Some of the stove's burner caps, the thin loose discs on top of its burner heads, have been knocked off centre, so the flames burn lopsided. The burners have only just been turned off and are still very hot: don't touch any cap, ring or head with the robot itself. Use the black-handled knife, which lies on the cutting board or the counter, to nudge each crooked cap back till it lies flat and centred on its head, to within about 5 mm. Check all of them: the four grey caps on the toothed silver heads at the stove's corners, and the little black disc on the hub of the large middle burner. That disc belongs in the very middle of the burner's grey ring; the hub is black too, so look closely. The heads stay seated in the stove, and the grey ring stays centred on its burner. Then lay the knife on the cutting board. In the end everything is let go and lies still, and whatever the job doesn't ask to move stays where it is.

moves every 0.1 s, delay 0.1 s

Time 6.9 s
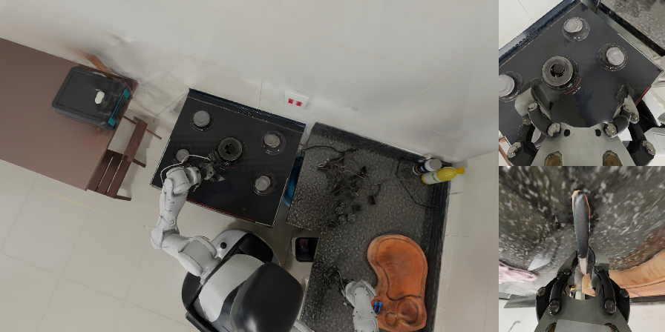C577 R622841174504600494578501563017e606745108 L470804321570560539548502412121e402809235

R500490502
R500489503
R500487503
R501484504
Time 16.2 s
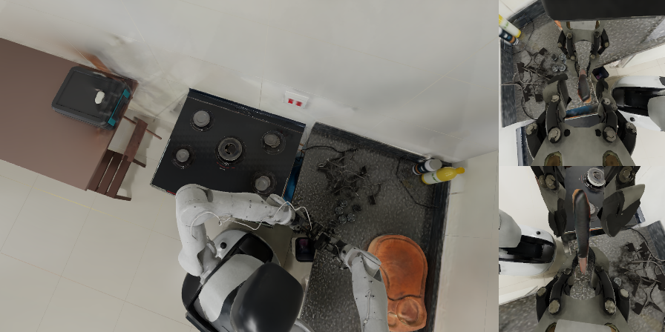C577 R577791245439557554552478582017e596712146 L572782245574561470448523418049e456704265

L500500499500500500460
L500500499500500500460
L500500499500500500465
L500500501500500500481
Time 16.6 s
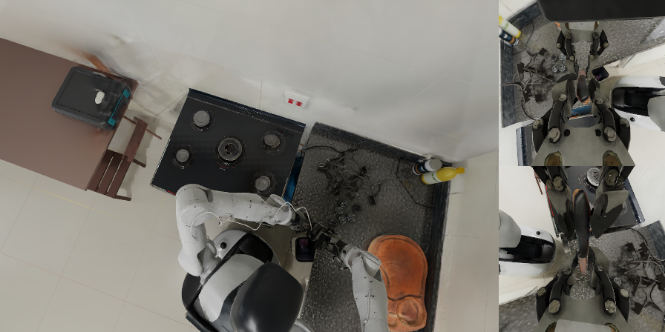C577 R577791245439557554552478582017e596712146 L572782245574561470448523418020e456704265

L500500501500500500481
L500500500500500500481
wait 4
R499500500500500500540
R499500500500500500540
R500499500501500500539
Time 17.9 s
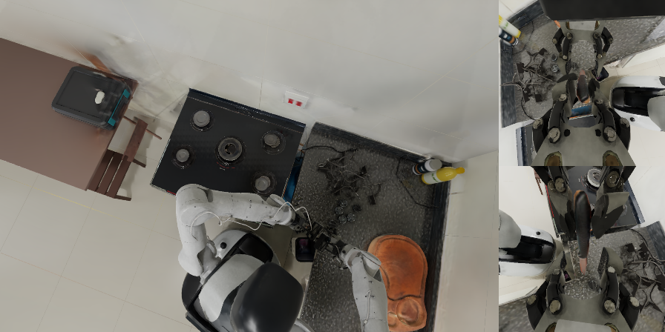C577 R577791245438557555552478582062e596712146 L572782245574561470448523418020e456704265

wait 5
L498501508501497502490e498499499
L491505528502491505490e492497497
L479508554503482509490e483494493
L464511575504474513490e475492490
L447511582502469515490e469492488
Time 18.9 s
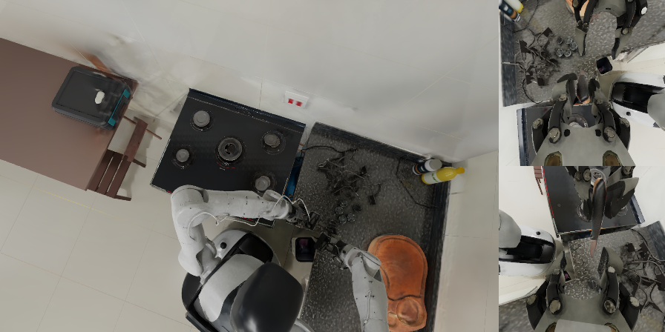C577 R577791245438557554552478582062e596712146 L564786264570571490466520408020e450703263

L432510579499466517490e465493486
L421510568496466517490e464495485
L418508551492468516490e464497485
L421508532489471514490e467500486
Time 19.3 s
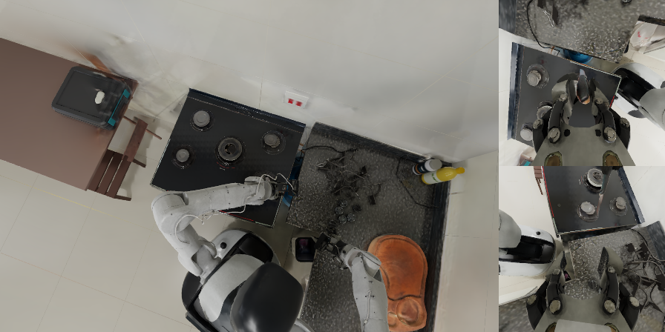C577 R577791245438557554552478582062e596712146 L533791292547587514509511401020e437701258

L433506517489476511490e471502488
L449505506490482508490e478502491
L471503501494490504490e487501494
L489501499498496501490e495500497
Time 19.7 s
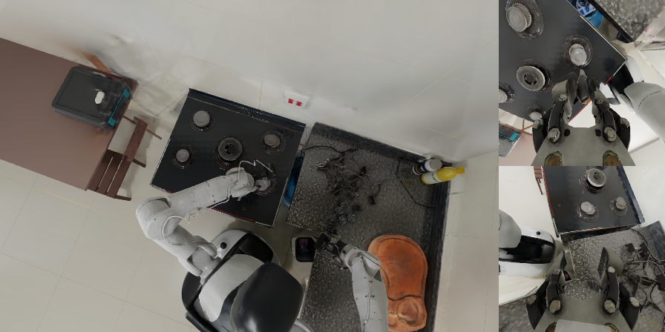C577 R577791245438557554552478582062e596712146 L511793297532594512534501406020e428701255

L498500498
hold
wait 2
L505514500
L510528500
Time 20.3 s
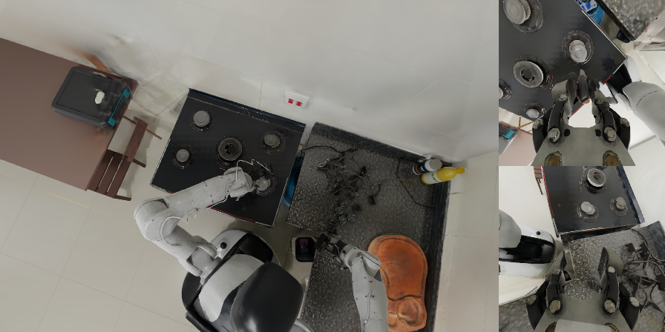C577 R577791245438557554552478582062e596712146 L512794297533593513536500407020e429702255

L508530498
L505525498
L504522500
L502521499
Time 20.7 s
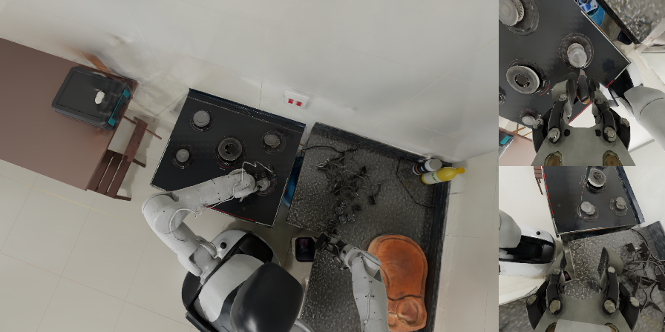C577 R577791245438557554552478582062e596712146 L515805297533594513536500407020e433703260

L500519499
L502511501
L505505504
L508501506
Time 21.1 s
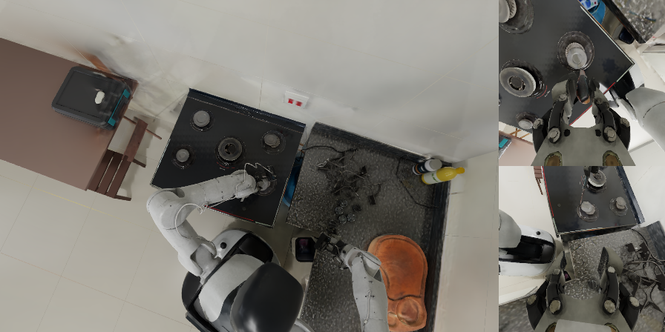C577 R577791245438557554552478582062e596712146 L516810298532594512535500406020e437704263

L508501505
L507500505
L507500505
L506501504
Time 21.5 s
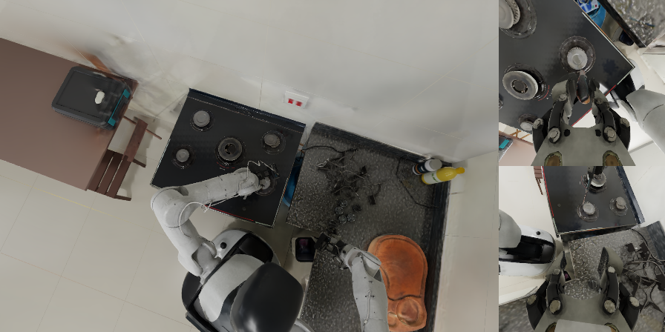C577 R577791245438557554552478582062e596712146 L519809300532594513535500407020e439705264

L505501503
L502501501
hold
L499500498
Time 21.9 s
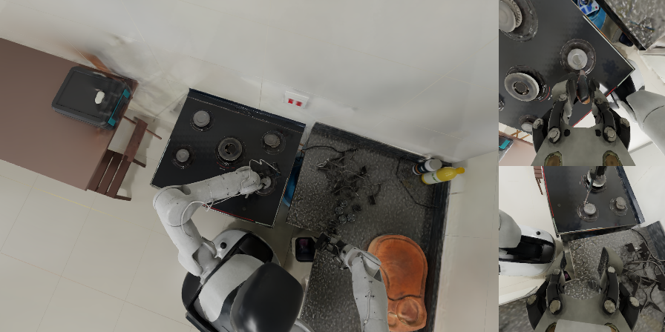C577 R577791245438557554552478582062e596712146 L520810301532594513535500406020e440705264

L497499497
L495485498
L495471500
L489474512501495499490
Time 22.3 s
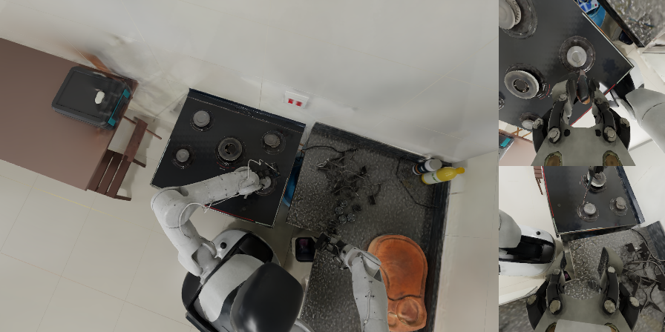C577 R577791245438557554552478582062e596712146 L518804300531594512535500406020e437704263

L481484523501491498490
L476491525500490498490
L475493525501490498490
L473496525502490498490
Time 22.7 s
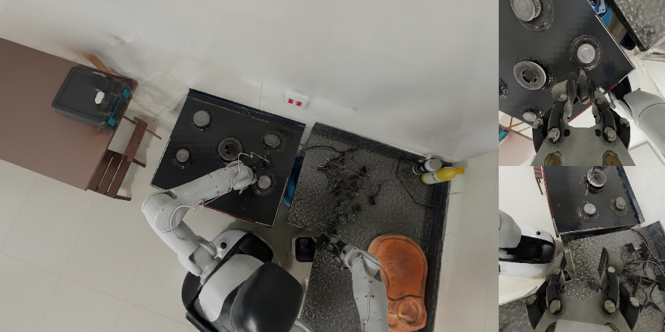C577 R577791245438557554552478582062e596712146 L509800309532593517547500412020e430704260

L472497525501490498490
L471497523501489498490
L470498523502489498490
L470499522502490498490
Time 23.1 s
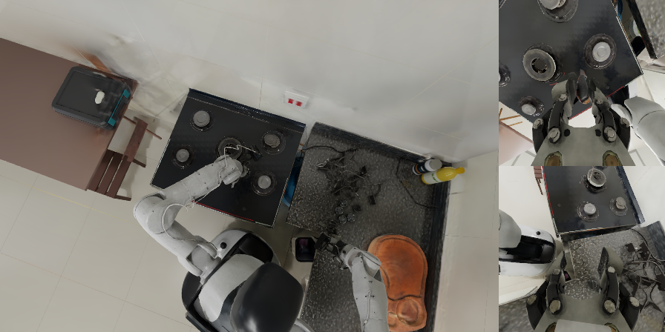C577 R577791245438557554552478582062e596712146 L497799318531592524560500420020e423706258

L469500520501490498490
L468500519501490498490
L470501517502491499490
L480501511501494499490
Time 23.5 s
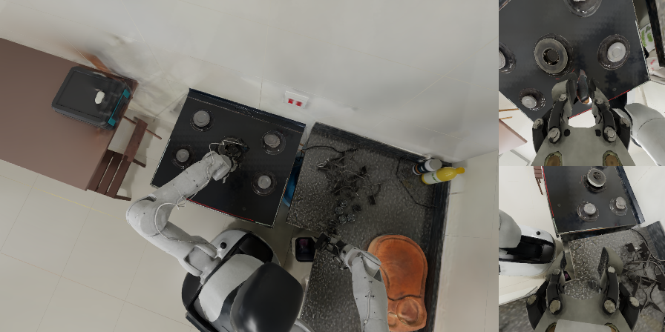C577 R577791245438557554552478582062e596712146 L486799325530591528569500428020e418707255

L476488512501493499490
L466476517502490498490
L476481514502493499490
L492493505
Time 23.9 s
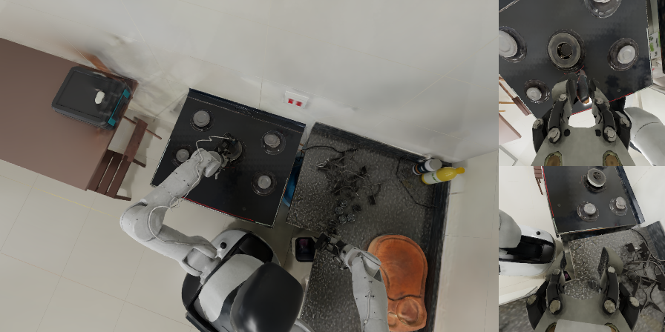C577 R577791245438557554552478582062e596712146 L475794331528590534577500436020e414707252

hold
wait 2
L507503513
L514506526
L516510532
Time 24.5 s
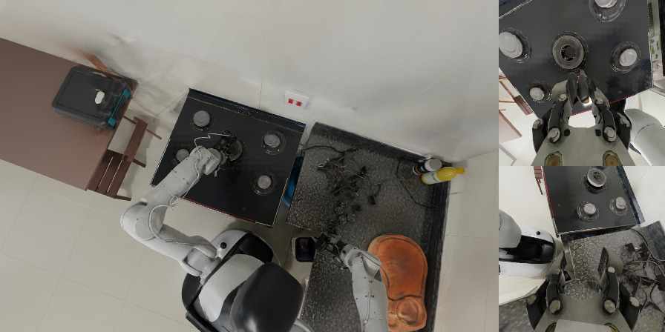C577 R577791245438557554552478582062e596712146 L477794336528590534577500436020e416708254

L511508520
L511508520
L514509527
L515512532
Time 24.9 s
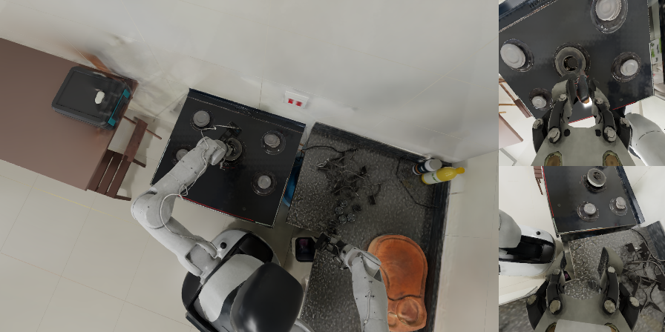C577 R577791245438557554552478582062e596712146 L482797344528590534577500436020e422710262

L509509519
L503514509
L501520506
L500519503
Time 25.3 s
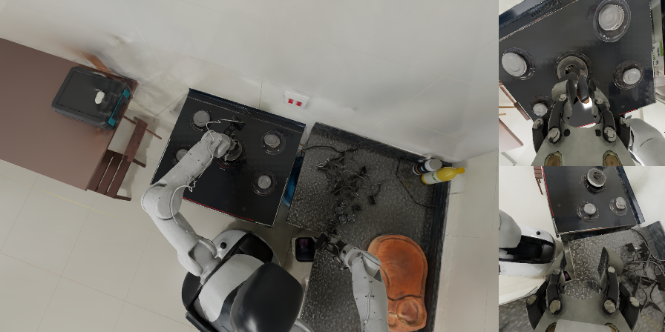C577 R577791245438557554552478582062e596712146 L485801352528590534577500436020e427713269

L499513501
L498506501
L495503501
L493502501
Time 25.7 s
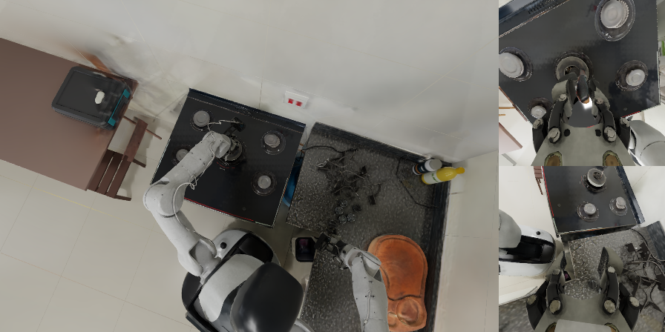C577 R577791245438557554552478582062e596712146 L485805352528590533577500436020e428715271

L493501502
L494501502
L494501502
L494500502
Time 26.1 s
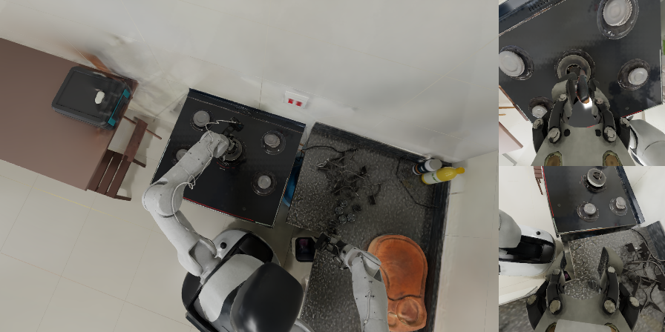C577 R577791245438557554552478582062e596712146 L482806352528590533577500436020e427715271

L496500502
L498500501
hold
L501499500
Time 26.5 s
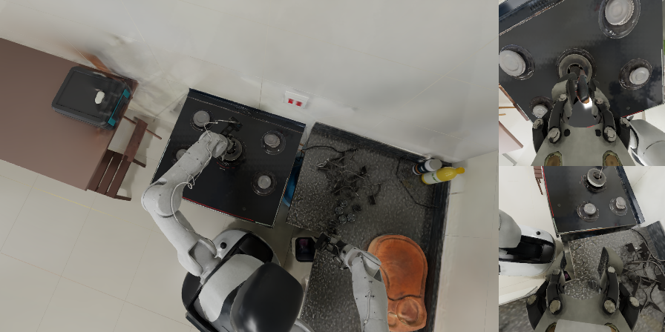C577 R577791245438557554552478582062e596712146 L481806353528590533577500436020e426715270

L504498500
L505485500
L505473501500500499490
L517476511503504494490
L529487518504507490490
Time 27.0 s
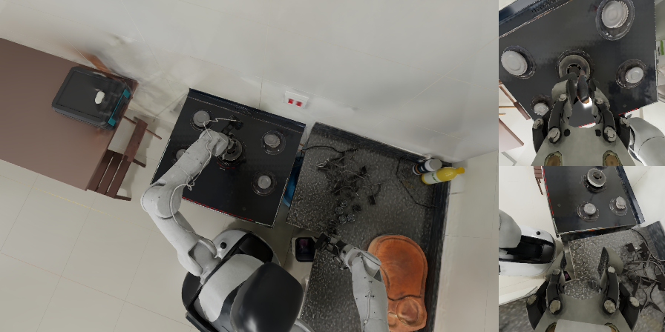C577 R577791245438557554552478582062e596712146 L485798354532589534575498434020e427715270

L523497514502505492490
L521503513501505493490
L524506513501506493490
L521508512501505493490
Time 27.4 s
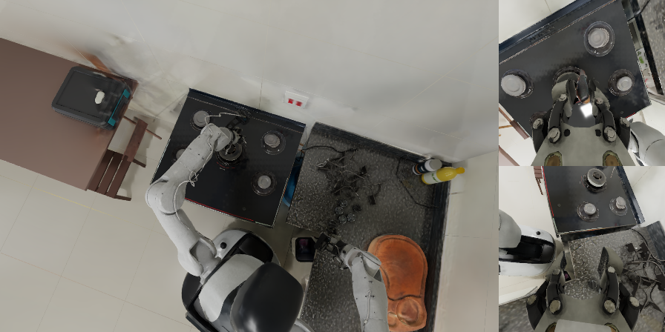C577 R577791245438557554552478582062e596712146 L496798360545583533568492428020e429719274

L516506509501503495490
L517495509501504494490
L523484510501505493490
L515487509501503496490
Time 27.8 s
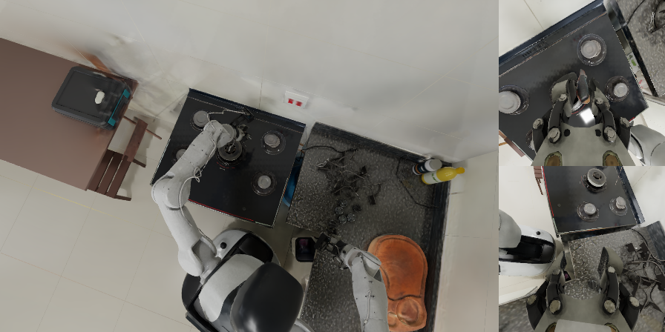C577 R577791245438557554552478582062e596712146 L504796363554578531563486423020e433722278

L505497503
L499502500
hold
hold
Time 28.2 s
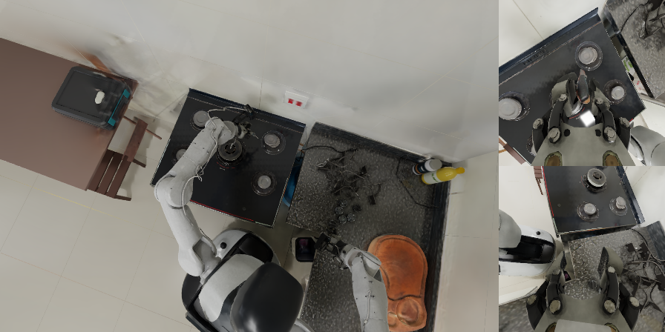C577 R577791245438557554552478582062e596712146 L505795364555578530562486423020e436723279

L508509510
L516517520
L515517518
L514518518
L517521521
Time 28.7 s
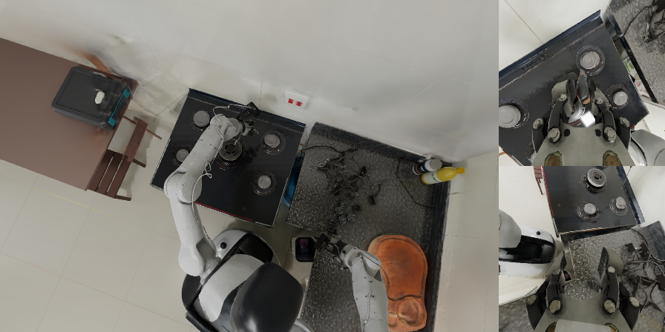C577 R577791245438557554552478582062e596712146 L510800370555578530562486423020e442727283

L511516514
L504515506
L502514503
L503517500
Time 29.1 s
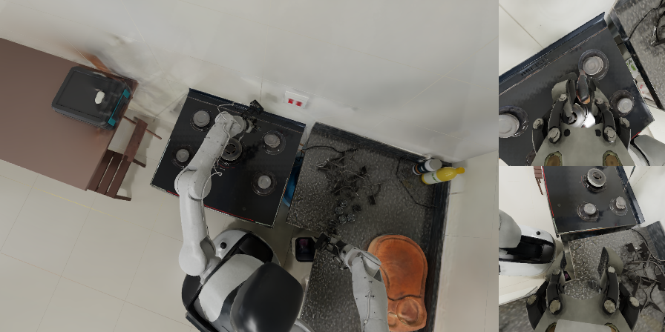C577 R577791245438557554552478582062e596712146 L514806375555578530562486423020e449734286

L502516499
L504509497
L507504495
L509501495
